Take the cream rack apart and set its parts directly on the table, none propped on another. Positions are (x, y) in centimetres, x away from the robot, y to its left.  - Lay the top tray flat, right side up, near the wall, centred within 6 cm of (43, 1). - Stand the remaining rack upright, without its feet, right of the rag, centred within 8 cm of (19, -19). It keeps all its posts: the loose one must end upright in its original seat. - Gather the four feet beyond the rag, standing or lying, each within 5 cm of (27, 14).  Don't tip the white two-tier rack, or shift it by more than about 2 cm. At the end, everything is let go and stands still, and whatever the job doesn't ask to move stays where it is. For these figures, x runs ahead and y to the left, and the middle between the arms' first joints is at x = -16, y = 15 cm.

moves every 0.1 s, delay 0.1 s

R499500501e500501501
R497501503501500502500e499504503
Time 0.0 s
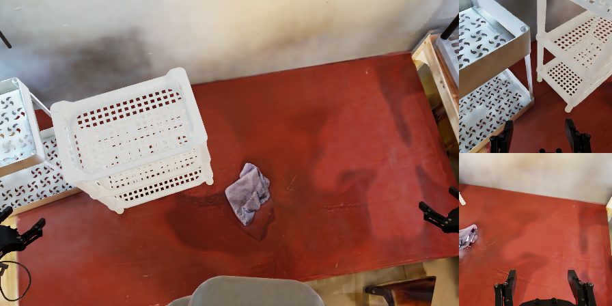C572 R610707292463556574590503543070e603701176 L392709283525559577595500468071e413690162

R493502507502499505500e498509506
R489503512503498508500e498514510
R485504516504498510500e496518514
R481503520505497512500e495521517
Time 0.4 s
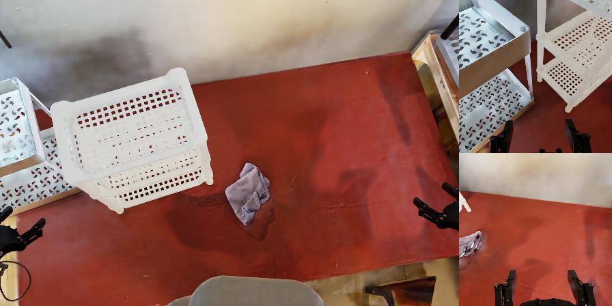C572 R606708295457551575589508545070e602704179 L392709283525559577595500468071e413690162

R476502524506496514500e494524521
R471501528507495516500e493527526
R464498531508493516500e492528531
R458494534508491517500e492528536
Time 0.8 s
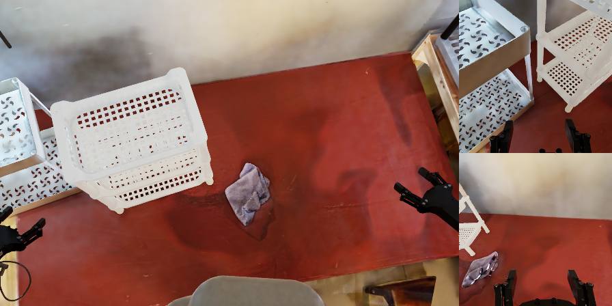C572 R595709305444536575583522552070e600714188 L392709283525559577595500468071e413690162

R452489536508489517500e492527541
R446484538508488517500e492525546
R438478538508486516500e491522550
R432472535508483515500e490519554
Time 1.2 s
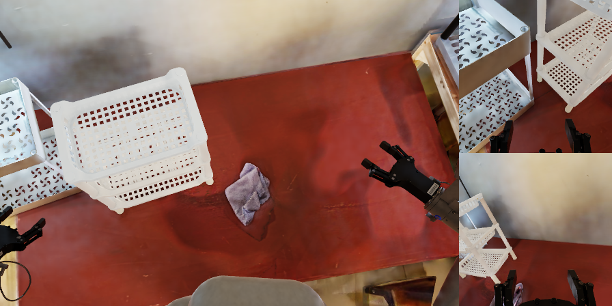C572 R575705318427513567567534566070e596724204 L392709283525559577595500468071e413690162

R426466531509481513500e490514558
R422461526509480511500e490509561
R418458520508479508500e489504562
R416456512508478505500e489498564
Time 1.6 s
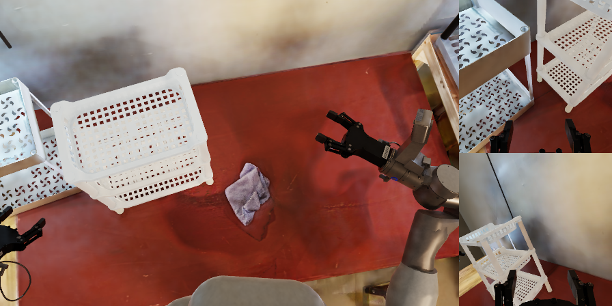C572 R545692329411493545540536584070e591729227 L392709283525559577595500468071e413690162

R415456504509477502500e489492564
R415458496509477500500e490486562
R417461488509478497500e490480560
R420467482509479493500e490475557
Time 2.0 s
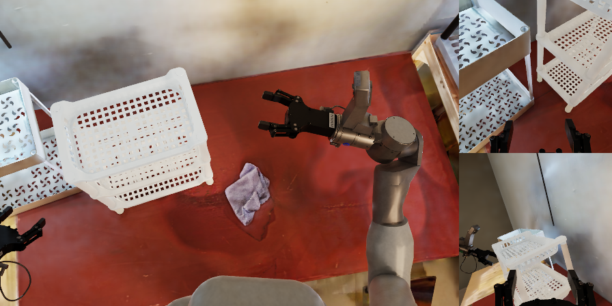C572 R511676328402488514511527596070e587725251 L392709283525559577595500468071e413690162

R426474477509480491500e490470554
R431481474509482489500e490467549
R438489473509484487500e491464545
R445496473510486486500e492462540
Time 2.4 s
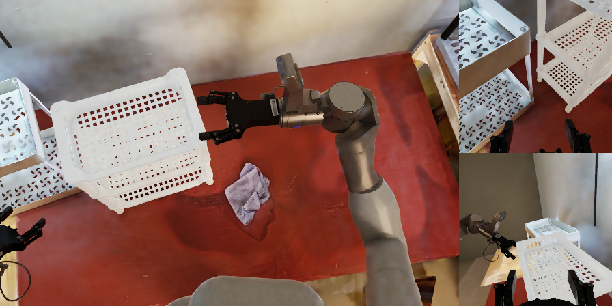C572 R482668318401501487487516598070e582713271 L392709283525559577595500468071e413690162

R453504476510488485500e493461535
R461509479509490485500e493461530
R468512483509493485500e494462525
R475515488509495485500e494464521
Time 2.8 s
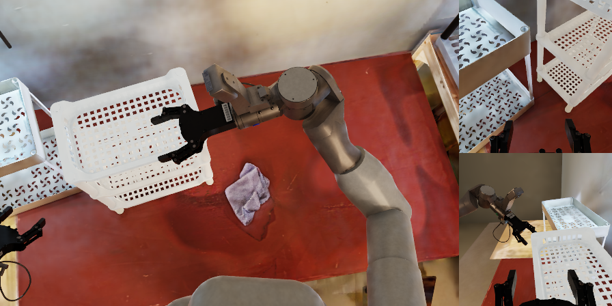C572 R465670308407523473474507596070e579699284 L392709283525559577595500468071e413690162

R481516491508495486500e494466517
R486515495507497488500e495470514
R490513498506498490500e496474510
R493511500505499492500e497479508
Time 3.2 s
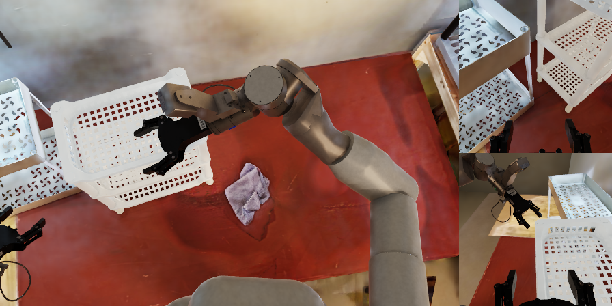C572 R458676305414542472469502595070e577686291 L392709283525559577595500468071e413690162

R495508501503499494500e497484505
R497505500502499496500e498491503
R499502500e499496501
hold
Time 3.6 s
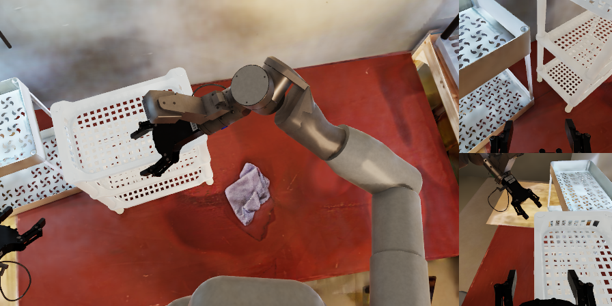C572 R456679305418550473468500595070e576681293 L392709283525559577595500468071e413690162

hold
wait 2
R499505499500500500487
R498509499500500500487
R498513499500500500479
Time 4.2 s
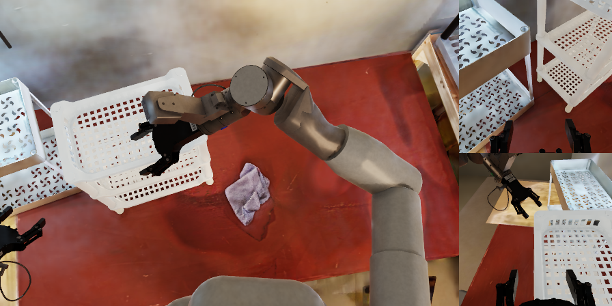C572 R456680305418550473468500595063e576681293 L392709283525559577595500468071e413690162

R498515499500500500486
R499511499500500500492
R500510500500500500486
R500511500500500500487
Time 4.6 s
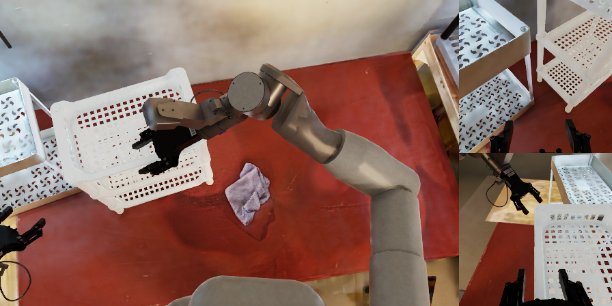C572 R455685305418550473468500595044e576683292 L392709283525559577595500468071e413690162

R500510500500500500492
R500506500
R500503500500500500466
R500502500500500500466
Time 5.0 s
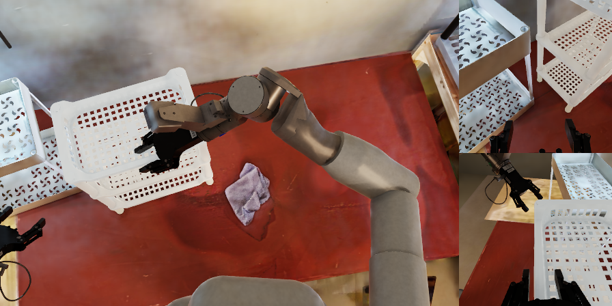C572 R455688305418550472468500595028e577685292 L392709283525559577595500468071e413690162

R500501500500500500478
R500501500500500500481
R500501500500500500481
R500501500500500500481
R500496500
R500491500
R500481500
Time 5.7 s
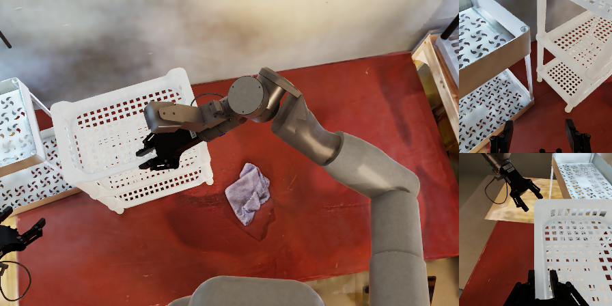C572 R455688305418550472468500595020e576684292 L392709283525559577595500468071e413690162

R500471500
R500459500
R500450500
R499465501
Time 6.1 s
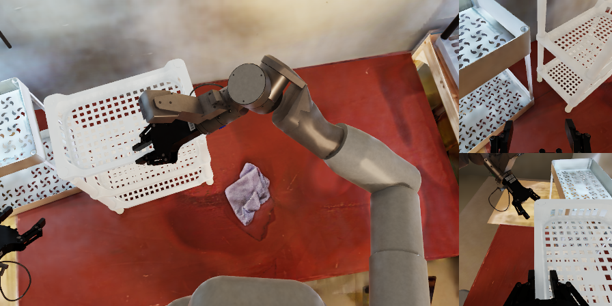C572 R455676305418551472468501595020e575679293 L392709283525559577595500468071e413690162

R499485501
R500498500
hold
R500498499
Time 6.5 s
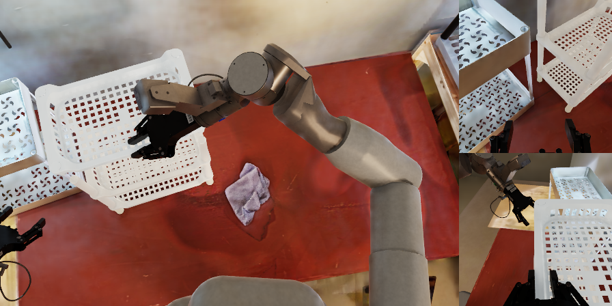C572 R455670305418550472468500595020e574675294 L392709283525559577595500468071e413690162

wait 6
R504501503e504501499
R517502512499502502490e516504496
R536506526499505504490e533508491
R555510535498508504490e547510484
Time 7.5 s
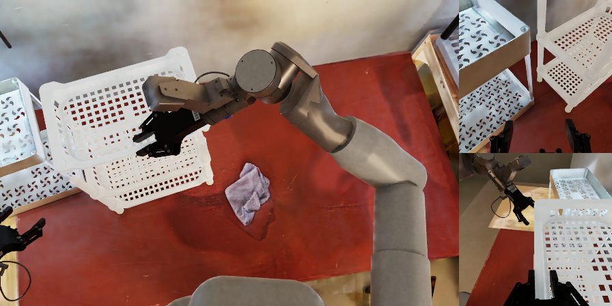C572 R460670308417548473469499595020e578676293 L392709283525559577595500468071e413690162

R569514537498509504490e555510477
R579516534499510504490e560509469
R586518529500511503490e562506461
R588518522501511502490e559502455
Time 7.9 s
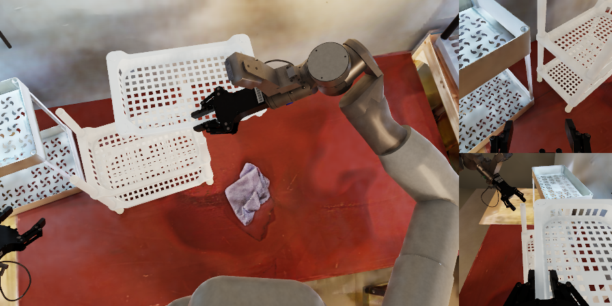C572 R487675321411542482480499598020e600679284 L392709283525559577595500468071e413690162

R585517514501510501490e552498452
R577515506502509500490e544494453
R565513501502508499490e535492457
R549510498501506498490e524492466
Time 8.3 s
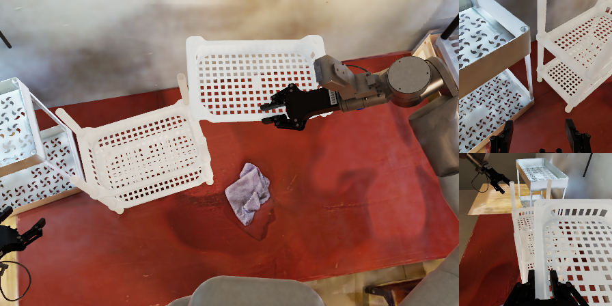C572 R519680327409541494492496600020e620678267 L392709283525559577595500468071e413690162

R530506498500503499490e513495479
R512503499e505498491
R503502500
hold
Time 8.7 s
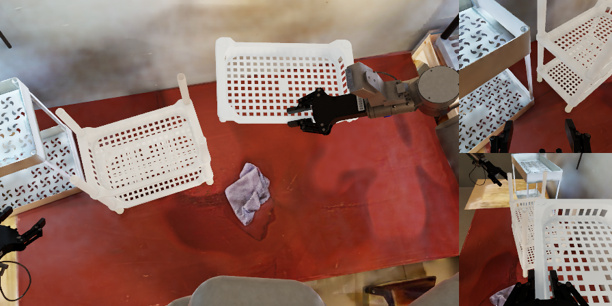C572 R529682326409541498496495600020e625676259 L392709283525559577595500468071e413690162

R501502501
R501502501
R501502500
hold
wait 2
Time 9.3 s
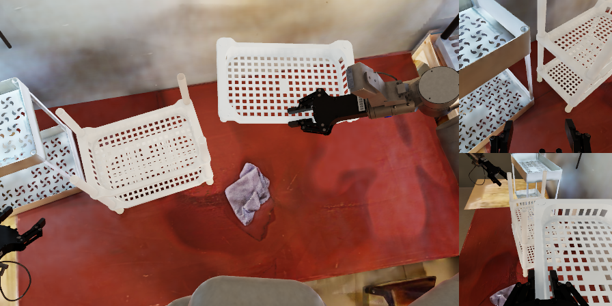C572 R529682326409542498496496600020e625677259 L392709283525559577595500468071e413690162

hold
R500509507500501500490e499502501
R501533523499504500490e496508505
R503568539497508500490e491515508
R505602543495511499490e488522509
R509626534494511497490e485527509
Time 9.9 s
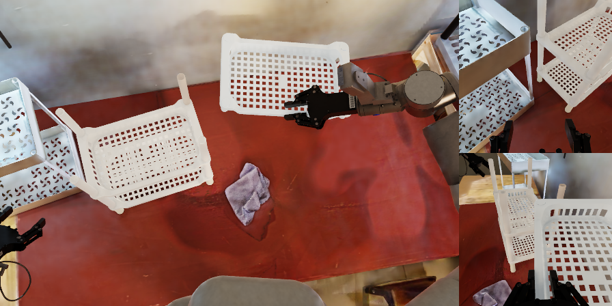C572 R530700338409541505504495600020e623680261 L392709283525559577595500468071e413690162

R512634518495509495490e484529508
R513627502495507493490e484527505
R512603491496504494490e486522503
R508564489498502496490e491514501
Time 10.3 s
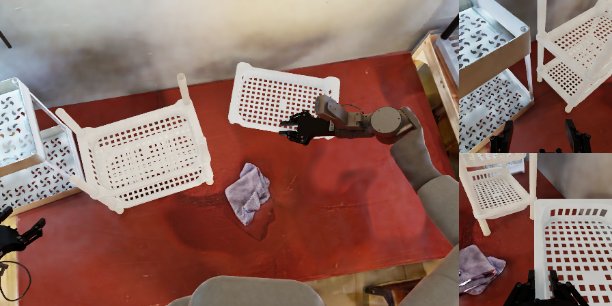C572 R534749345413547514516499599020e617690264 L392709283525559577595500468071e413690162

R504527495e496506500
R500505499
hold
hold
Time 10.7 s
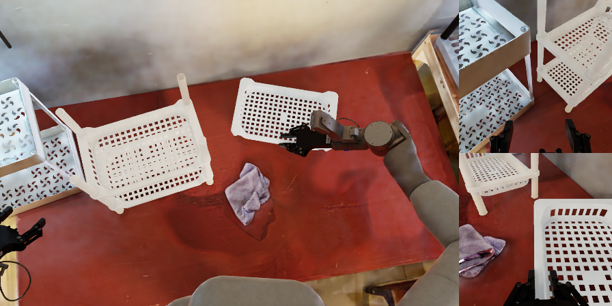C572 R536760343415550515517500599020e615694264 L392709283525559577595500468071e413690162

hold
R499505503
R499510506
R499514507
R499509504
R499508502
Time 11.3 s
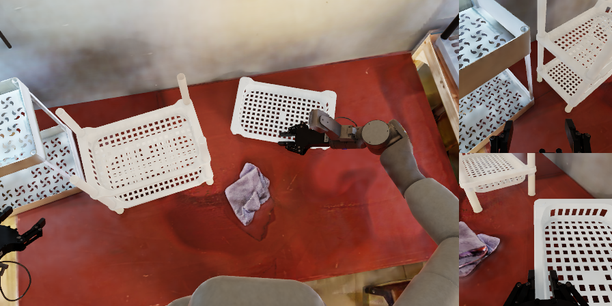C572 R535764345415550515517499599020e613695266 L392709283525559577595500468071e413690162

R500510503
R500510501
R500508500
R500504499499500500524
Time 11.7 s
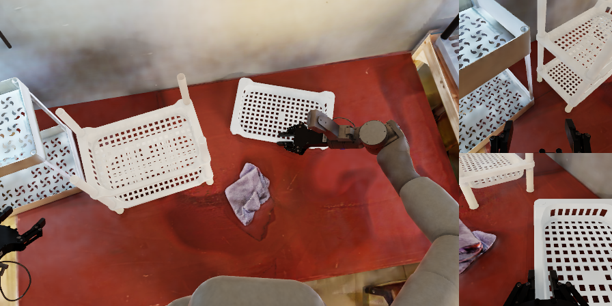C572 R535767346415550515517499598020e610697267 L392709283525559577595500468071e413690162

R500502499499500500524
R500501499500500500520
R500501499500499500505
hold
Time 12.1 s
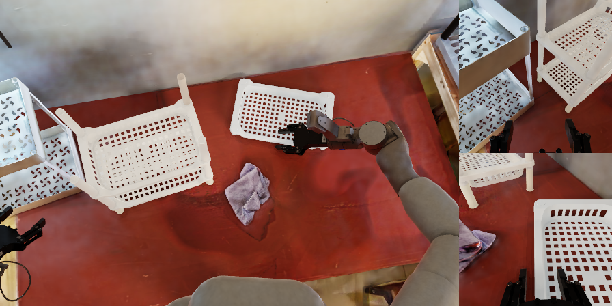C572 R535767346415550515517500599042e610697267 L392709283525559577595500468071e413690162

hold
hold
R500491500500500500513
R500482500500500500513
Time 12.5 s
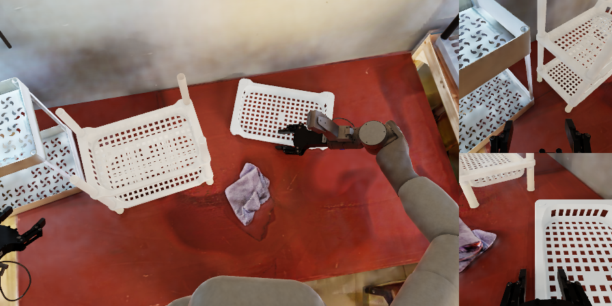C572 R535767346415550514517500599045e610697267 L392709283525559577595500468071e413690162

R500463501
R500449502501500500496
R500463503501500500495
R500485502
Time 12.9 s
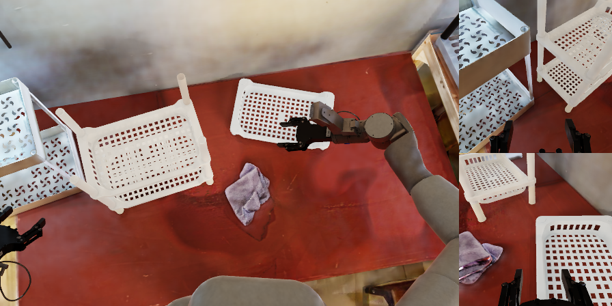C572 R535754346415550514517500599052e615692265 L392709283525559577595500468071e413690162

hold
hold
hold
R492499497498501503500e500503498
R471498488493505509500e499509494
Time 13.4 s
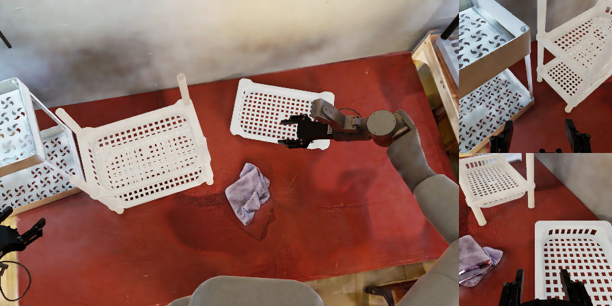C572 R534752346415550515517501599050e616691265 L392709283525559577595500468071e413690162

R446498473484509515500e499517488
R429498453475510518500e497524483
R423497436469510518500e497527477
R425494421465507517500e497527474
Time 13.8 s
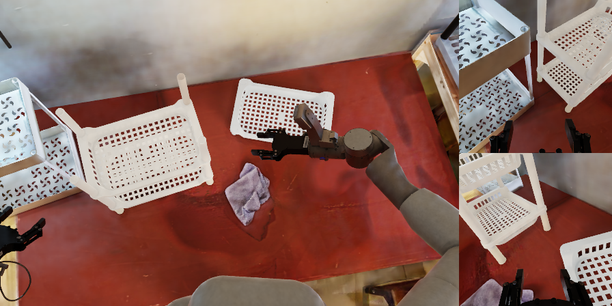C572 R513750334408536516529532590050e616697260 L392709283525559577595500468071e413690162

R434491411463502513500e497525472
R447487413467498509500e497521473
R462484426475497507500e498516477
R478488451485497504500e499509485
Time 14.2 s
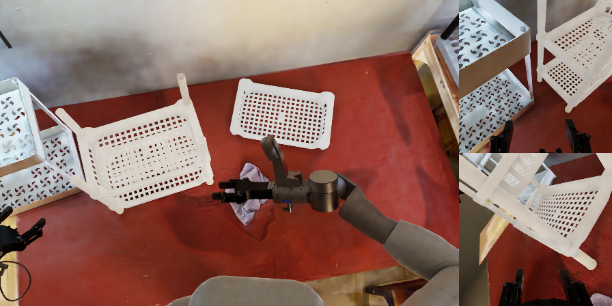C572 R490746300404528504524574562050e615706250 L392709283525559577595500468071e413690162

R491494479494498502500e499504494
R498498497
hold
hold
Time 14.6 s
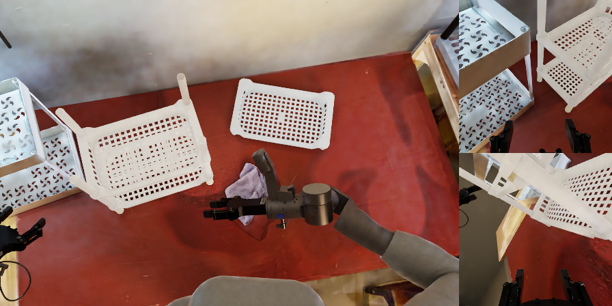C572 R486744291403526499521580556050e614709247 L392709283525559577595500468071e413690162

hold
R490494501498503503500e494507498
R467480504492509510500e480524492
R445463506484517518500e461541481
R439453510475523523500e447549469
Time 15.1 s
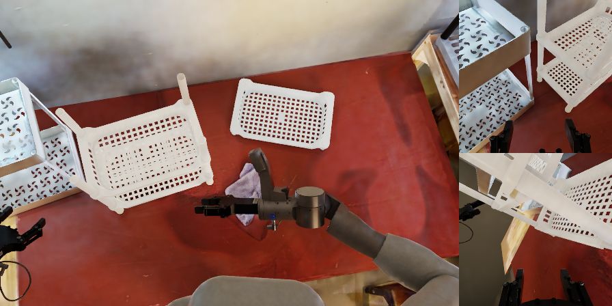C572 R478739293402518507519586547050e609714244 L392709283525559577595500468071e413690162

R451457513469524523500e441545459
R469469514470520519500e446533458
R485483510478513512500e463519469
R495493504490505505500e484507486
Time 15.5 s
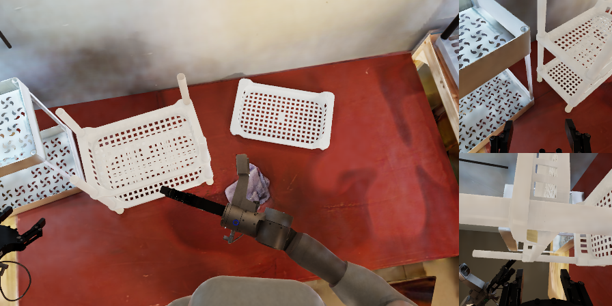C572 R461725299406501534503600505050e590729231 L392709283525559577595500468071e413690162

R499498501
hold
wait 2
R498501505
R496502511
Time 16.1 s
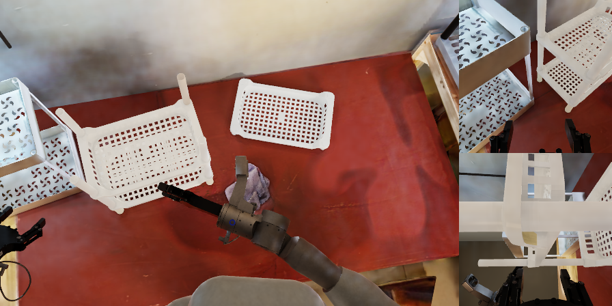C572 R460723299407500536500600500050e586731228 L392709283525559577595500468071e413690162

R497501510
R496500510501501500490
R493500511501501500490
R492500513500500500493
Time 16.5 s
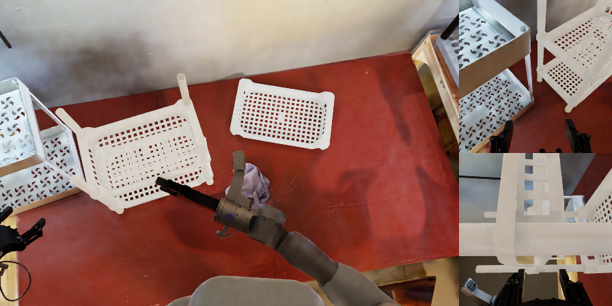C572 R458724303407500537500600500045e584731231 L392709283525559577595500468071e413690162

R491499513
R493499511
R495499508501500500495
R497500506500500500495
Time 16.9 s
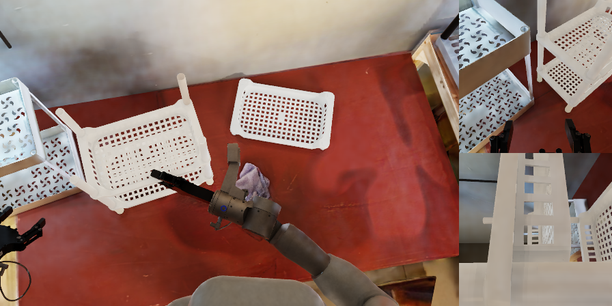C572 R455724308407500536500600500040e580732234 L392709283525559577595500468071e413690162

R498500503500500500461
R499500501500500500463
R500500501500500500476
R500500501500500500478
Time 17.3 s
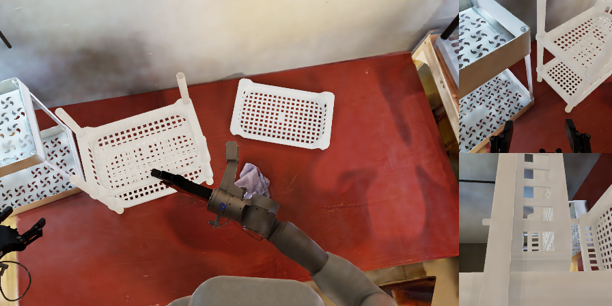C572 R455724309407500536500600500023e579732235 L392709283525559577595500468071e413690162

R500500501500500500478
R500500501500500500478
R500496500
R500491500
R500480500
R500470501
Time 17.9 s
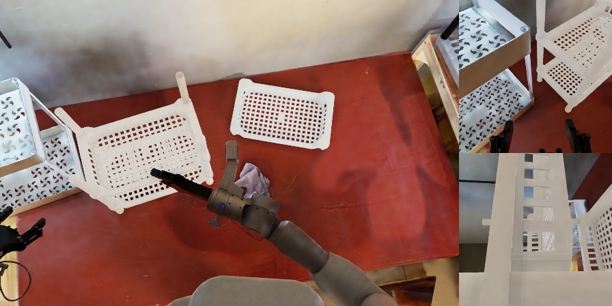C572 R455723309407502536501600499023e579732235 L392709283525559577595500468071e413690162

R507458500
R515453498
R512468499
R504486500
